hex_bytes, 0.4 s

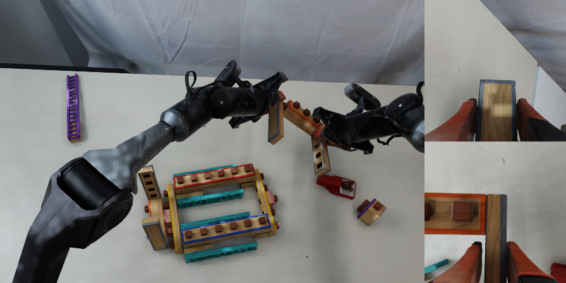R 257 648 444, -41 84 36, 81 51 -27, 15. L 139 582 497, 66 57 49, 57 -80 15, 31. Camera 758, 0 83 55, 100 0 0

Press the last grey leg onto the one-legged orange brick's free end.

80980F7F4800800800FFF80B8007FA800800800FFF
